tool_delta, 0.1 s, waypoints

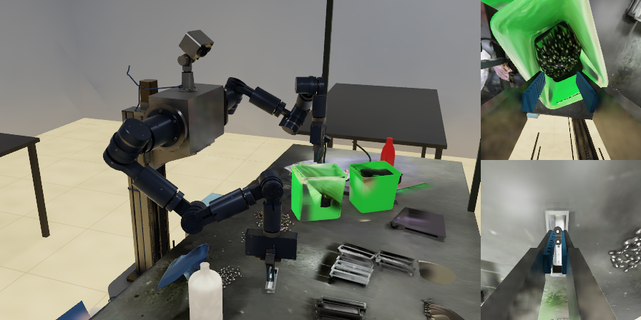R 98 866 1269, 0 100 0, -99 0 17, 8. L 318 649 1811, 1 100 -1, -28 -1 -96, 41. Base. Camera 911, 0 34 94, 100 0 0

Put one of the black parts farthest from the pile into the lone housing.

R500500504500500500494 L500500499501500501499 B500500500
